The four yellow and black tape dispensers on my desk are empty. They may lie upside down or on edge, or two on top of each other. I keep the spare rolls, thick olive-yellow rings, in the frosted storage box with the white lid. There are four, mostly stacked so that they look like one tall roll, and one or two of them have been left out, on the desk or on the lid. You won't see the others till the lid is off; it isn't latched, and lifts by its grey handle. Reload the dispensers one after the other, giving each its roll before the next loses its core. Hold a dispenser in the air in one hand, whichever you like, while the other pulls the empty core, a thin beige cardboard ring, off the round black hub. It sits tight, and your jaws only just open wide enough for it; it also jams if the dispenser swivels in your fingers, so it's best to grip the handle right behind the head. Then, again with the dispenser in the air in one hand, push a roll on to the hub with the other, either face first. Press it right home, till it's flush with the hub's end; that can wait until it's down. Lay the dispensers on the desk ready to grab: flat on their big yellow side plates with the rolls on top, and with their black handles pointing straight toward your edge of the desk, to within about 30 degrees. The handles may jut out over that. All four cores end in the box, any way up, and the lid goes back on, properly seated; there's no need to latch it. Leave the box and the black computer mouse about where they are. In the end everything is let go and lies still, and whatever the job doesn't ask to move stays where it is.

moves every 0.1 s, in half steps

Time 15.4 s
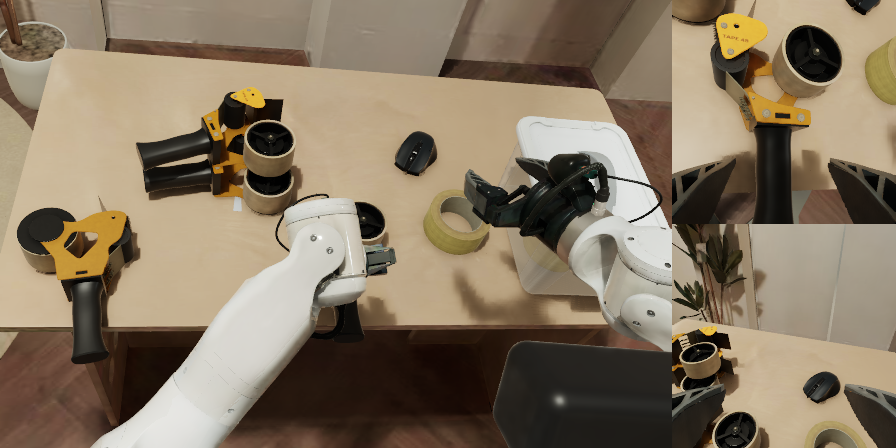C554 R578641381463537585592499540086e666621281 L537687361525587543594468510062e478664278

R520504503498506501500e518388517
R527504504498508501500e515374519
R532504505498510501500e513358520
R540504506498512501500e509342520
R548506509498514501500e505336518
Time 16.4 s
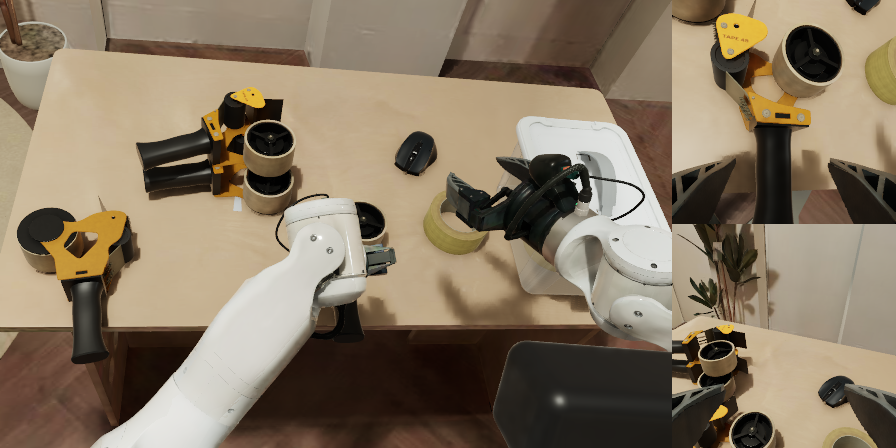C554 R571641379459537583589498545086e666605288 L537687361525587543594468510062e478664278

R576504516497520504500e508410485
R576502516497522504500e508424480
R575502517498522505500e508438477
R572500516498520505500
R567500514498520505500
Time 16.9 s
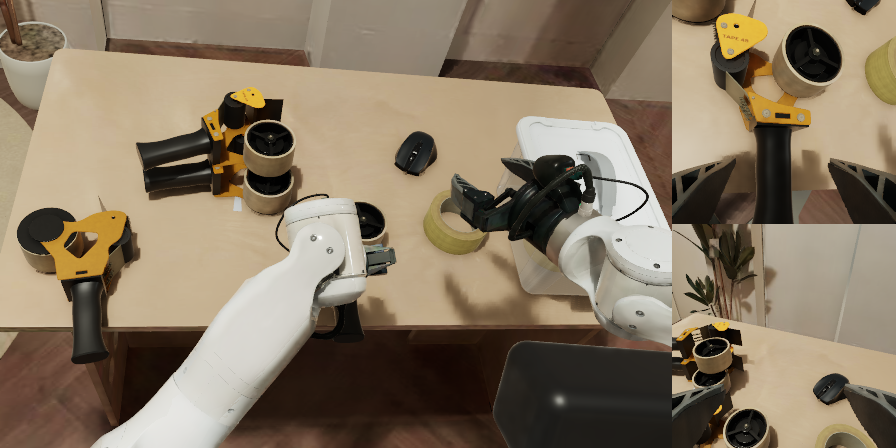C554 R573642380460538584590497544086e666598289 L537687361525587543594468510062e478664278

R559498514499518507500e508472477
R554498512498516508500e508472480
R554500512498516508500
R555498514499518507500
R555498514499518507500
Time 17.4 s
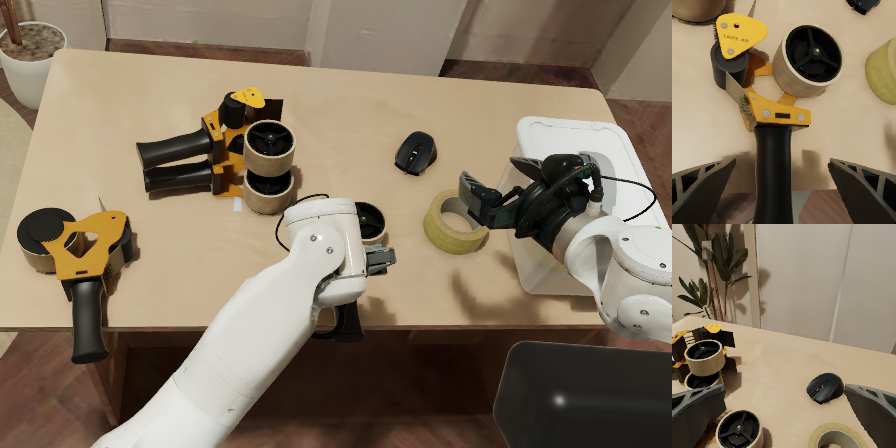C554 R577641381463537585591498541086e667595288 L537687361525587543594468510062e478664278

R538502507498512505500
R524506503497508504500
R514504501
R507502501
R504500500
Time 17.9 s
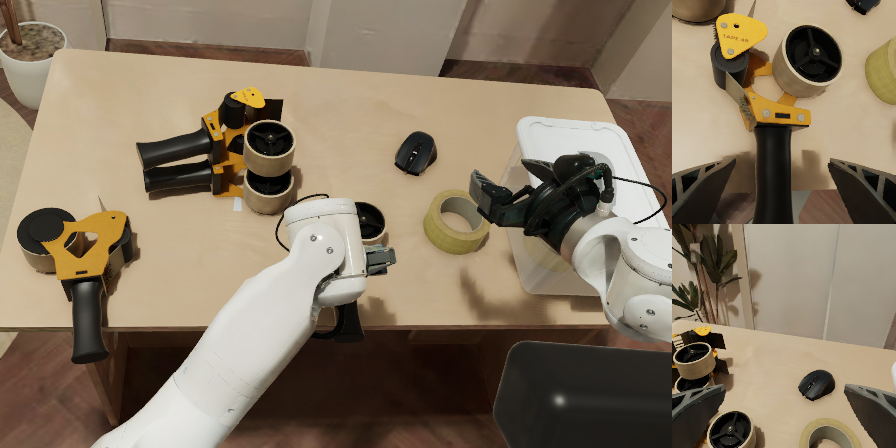C554 R580642381465538586593500537086e667595287 L537687361525587543594468510062e478664278

hold
hold
hold
R532502508495506498471 L506522506495500503493
R560504515489512497471 L509546513490502503493
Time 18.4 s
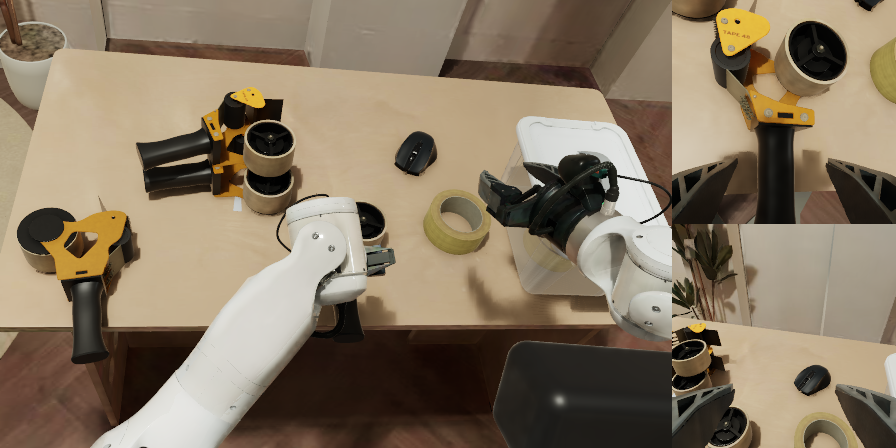C554 R584643382468541586594501534067e668594285 L537690362524588541595469511058e479664279

R547500516493510499483 L509534509492502502500e481482528
R544496515493510499500 L507534510491502505500e473476535
R559498514487514498500 L506544515490502507500
R576494519487516498500 L510556515487502505500
R550494514492510498500 L510538510492502502500e493484529
